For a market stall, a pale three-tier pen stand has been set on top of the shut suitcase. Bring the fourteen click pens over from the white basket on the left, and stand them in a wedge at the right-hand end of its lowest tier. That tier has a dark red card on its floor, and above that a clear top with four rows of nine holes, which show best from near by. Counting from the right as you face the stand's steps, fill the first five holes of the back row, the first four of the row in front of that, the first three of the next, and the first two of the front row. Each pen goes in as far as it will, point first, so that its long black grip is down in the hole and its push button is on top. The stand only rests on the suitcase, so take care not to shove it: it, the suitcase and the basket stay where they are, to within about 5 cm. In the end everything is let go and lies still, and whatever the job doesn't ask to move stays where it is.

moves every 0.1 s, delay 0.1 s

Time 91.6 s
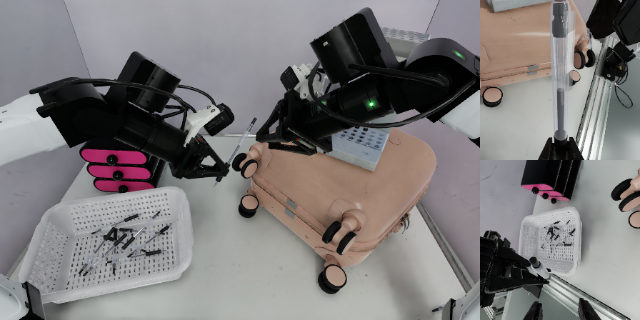C541 R513576346434566536575562524027 L498590343579561510533472410008

R485498513507504500500 L499502500
R481499516509504500500 L499502500
R480500518509505500500
R484498517508504500500
R487496515507504501500
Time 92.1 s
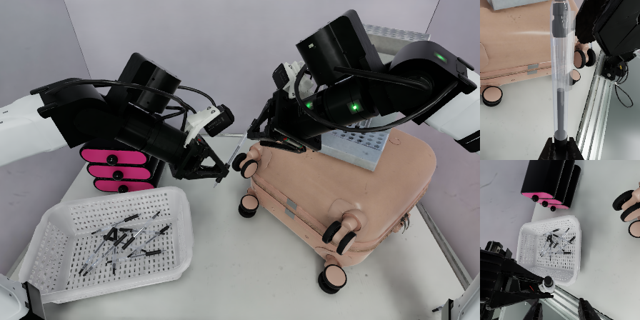C541 R509576349436565542577559525027 L498591343579561510533472410008

R492495511506503501500
R494496507505502501500
R495497505504501501500
R495498504503500501500
R495498504
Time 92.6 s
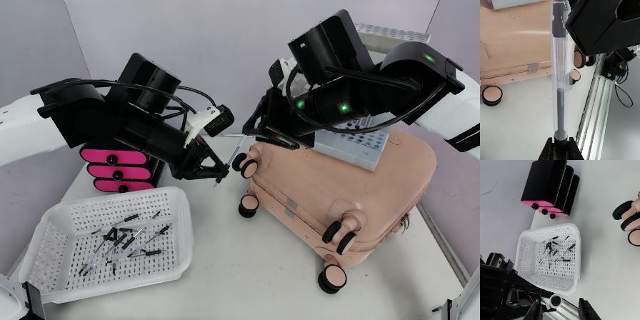C541 R508575351437563546577558525027 L498591343578561510533472410008

R495499504
R496499504
R496500503
R498501502
hold
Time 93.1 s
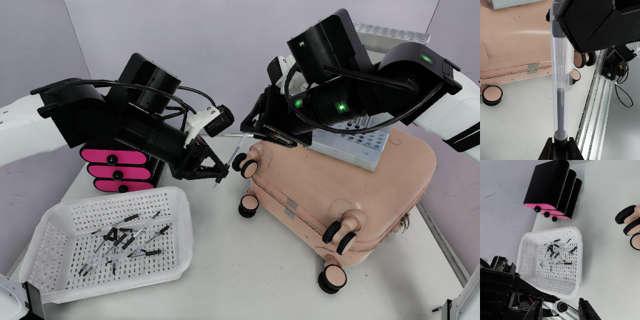C541 R507575352437561547577558527027 L498591343578561510533472410008

hold
hold
hold
R501500499500500500472
R501500499500500500472
R501500499500500500485
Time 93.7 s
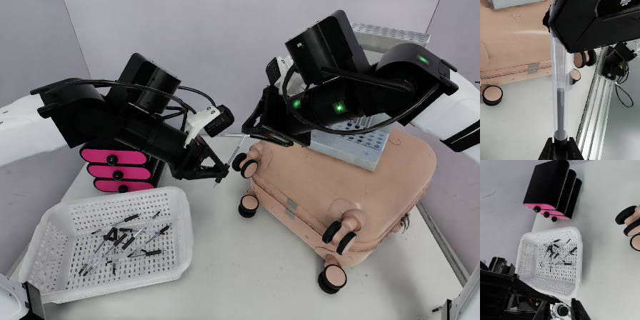C541 R507575352437561547577558527009 L498591343578561510533472410008

R501500499500500500491
R501500499500500500491
R500500499500500500491
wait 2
L498498499500500500516
L495496499500500500516
R505496501 L489493498500500500514
R510493502 L484490498501499500500
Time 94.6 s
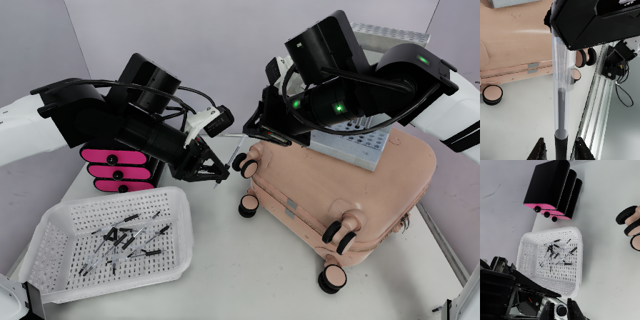C541 R506575352437561547577558527009 L498592343578562509533472410022

R530484507504502498492 L476495499502497502500
R549476510507504496492 L471503500502494505500
R575468515513507491492 L461523504503490511500
R595462518519510488492 L455539507504486516500
R605465518522511483492 L449552510505483520500
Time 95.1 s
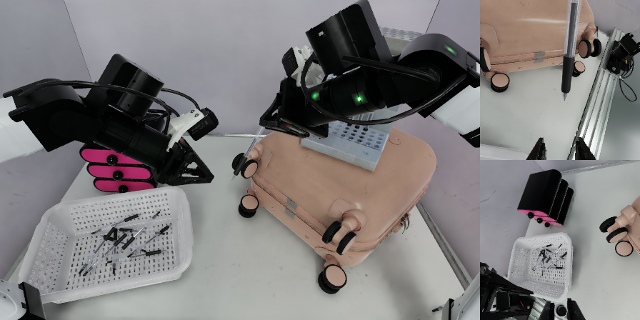C541 R517570355441561554580553528009 L489593341574566514540474412022

R606474517522512479492 L445554513507481521500
R602490518518512473492 L444554515508480522500
R597503521515512470492 L443553516509480522500
R589511521510511470492 L443552517510480522500
R582514519508510471492 L443552517511480523500
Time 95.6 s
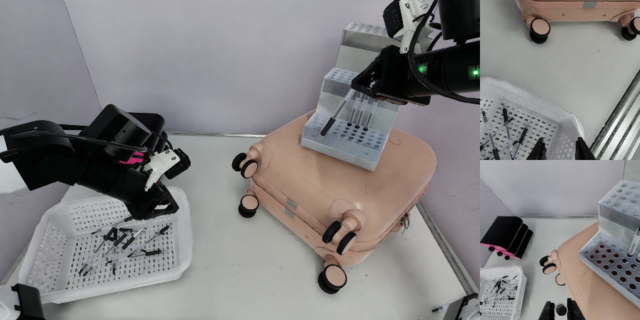C541 R560557363467551579594524523009 L467619343546583531562495421022

R570511519506507476492 L446548518512481521500
R560511520504504480492 L449544519513482520500
R545509526503501487492 L455537519513484517500
R531509530501497492492 L460531519512486516500
R515509530500494496492 L467524518512487513500
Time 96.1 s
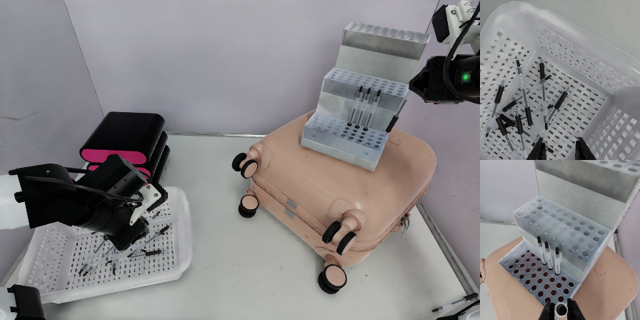C541 R585560370489552585599502511009 L449638344518588543571519432022

R505509530500493499492 L472519517511489511500
R496511527499493500492 L478514515510491508500
R495510523499494501492 L482509513508493506500
R495508516499496501492 L488503512507494504500
R497506511499497502492 L492500511506495503500
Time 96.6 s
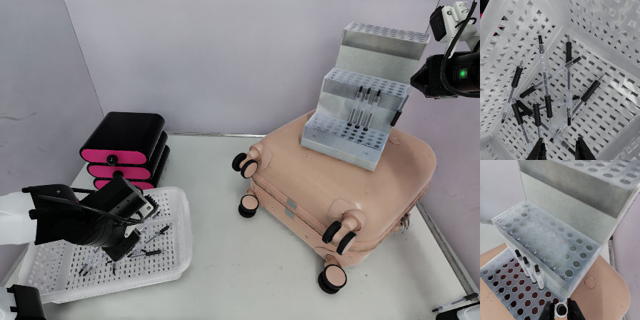C541 R589562378488552585599498514009 L440647347503586551573533440022

R497505508499497502492 L495497509505496502500
R498506506499498502492 L496498507504497501500
R498506506 L496499506503497501500
R498507506 L496499506502497501500
R499506505 L497499505502497501500
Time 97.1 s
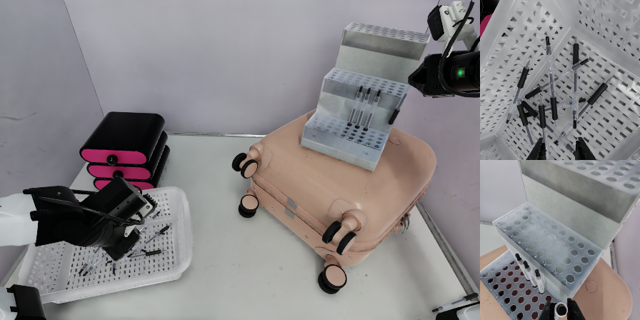C541 R589562380487551585599499516009 L439646348502584554574535443022

R499504504 L498499504
R499503502 L499500502
hold
hold
hold
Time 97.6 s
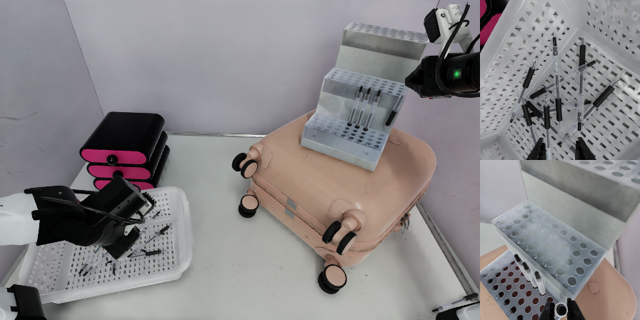C541 R589563381486552584599500517009 L438646349500583555575537445022

hold
R499500499500500499492 L498499504495500498508
R498500499 L496498507491500495508
R497504499500500498492 L495503515485501489505
R496509499 L500507519481504484500
R497514499500501497492 L505517522481507480500
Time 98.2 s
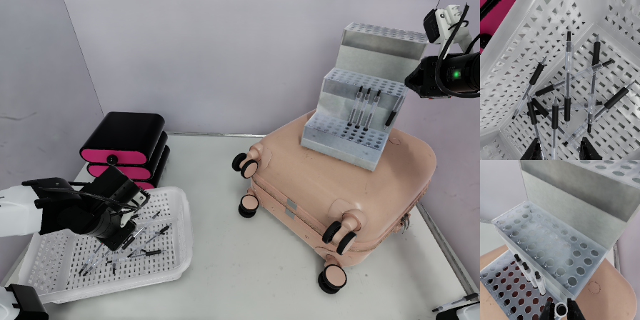C541 R588565382486553583599500517009 L432648354499589546582528449030

R498514497502501497492 L513523523484510477500
R500510496504501498492 L522524521491512478500
R502506496505501499492 L526522520496513481500
R501506497505501499492 L528518515500512485500
R501509498504501499492 L524518510501510489500
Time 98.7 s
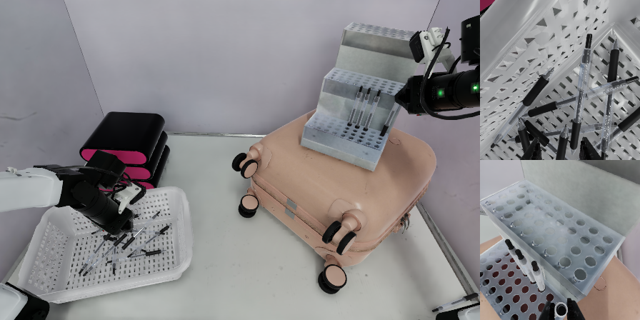C541 R587574382486554583599499517009 L433659363515594532584505446030

R501509500501501499492 L519515505501508492500
R501507501500501498492 L516511504501507494500
R500502502498501498492 L514508503501506495500
R500504503496501498492 L513508502500506495500
R500504504495501498492 L511508500500505496500
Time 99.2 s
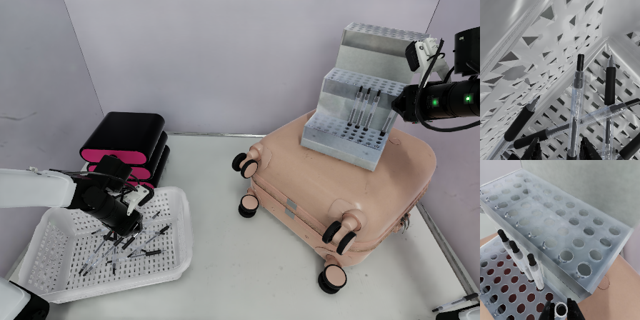C541 R587578382486556582598499517009 L435664366518593533583504444030

R500501503495501498492 L511509499499505496500
R501498500497501498492 L510507497499505496500
R501498499 L509508496498505496500
R502498498 L508508495498505497500
R502498499 L507507494498505497500
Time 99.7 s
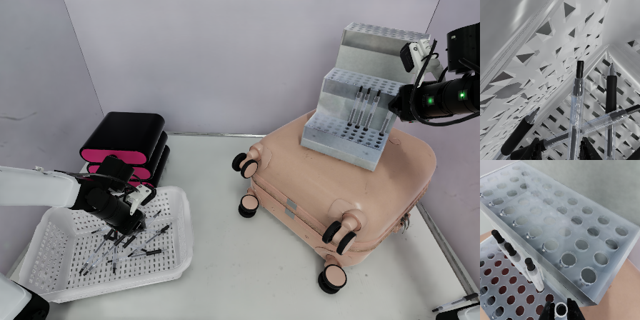C541 R587579383487558580598499517009 L436666367520592534583503444030

R502498499 L507504494498505497500
R501498498 L507501495499505497500
R502498498 L508501495499505497500
R502498498 L508501495499505497500
R501498498 L507501495499504497500
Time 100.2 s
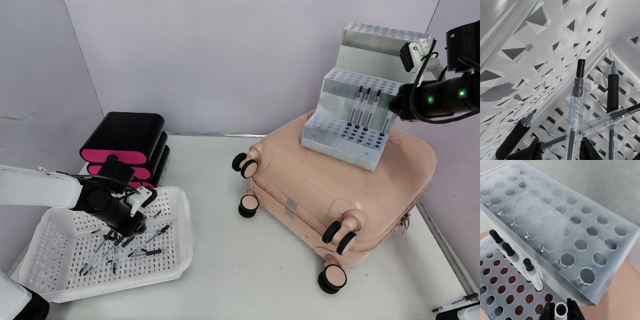C541 R587579383487559579599498517009 L437667367520592533582503443030

R501498499 L505501496499503498500
R501499499 L504500497499502499500
R501499499 L503499498
L502499499
hold
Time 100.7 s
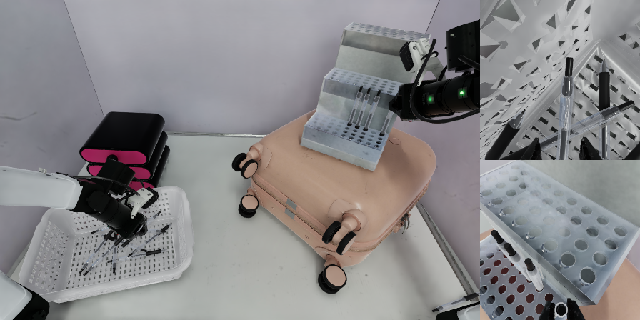C541 R587579383488559579599498517009 L438667366523592532581500441030

hold
hold
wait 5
L499499501500500500470
L499499501500500500470
L500499501500500500484
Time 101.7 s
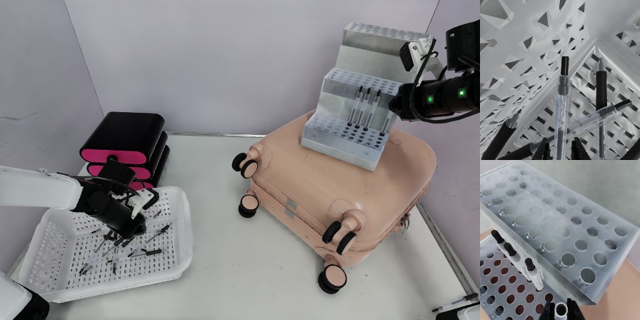C541 R587579383488559579599498517009 L438667365523592531580500440008

L500499502501500500493
L500499502501500500493
L500499502501500500493
L500499502
L500499502
L500499502
L500499502
L500499502
L500499502
L500499502
L500499502
L500499502
L500499502
L500499502
L500499502
L500499502
L500499502
L500499502
L500499502
L500499502
L500499502
L500499502
L500499502
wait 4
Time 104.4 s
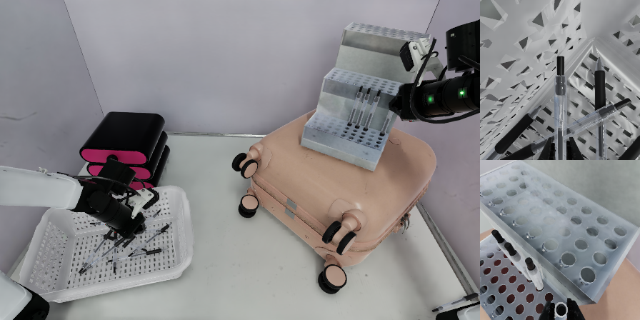C541 R587579383488559580599498517009 L438667366523592531580500440008

R500500500500500500514 L499493499
R500500500500500500508 L498487497
R500498497500500500507 L496470494
R496497496 L494456489
R495493491499497502500 L495444483
R496489486499497503500 L496442477495501501493
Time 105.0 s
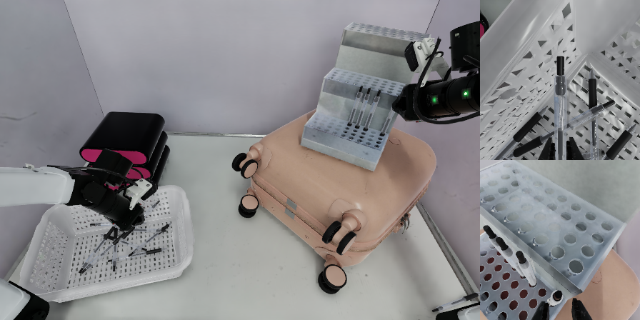C541 R589578381492560580599495514017 L439656368525590537580502440008

R491485482500496504500 L510438468495502501493
R486482479500495506500 L522433462496503500493
R465485476499492513500 L544428458500507496493
R446488474497490519500 L554425460504508492493
R425493471493487525524 L559434464506508488493
